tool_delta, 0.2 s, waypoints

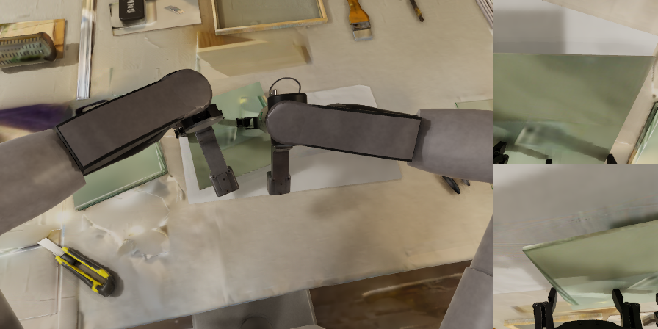R 23 642 361, -14 85 50, -99 -9 -12, 70. L -115 635 346, -11 92 36, -92 4 -40, 70. Camera 700, -1 93 37, 100 1 0

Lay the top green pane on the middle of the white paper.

R510458494495501494500 L521440490502500496500
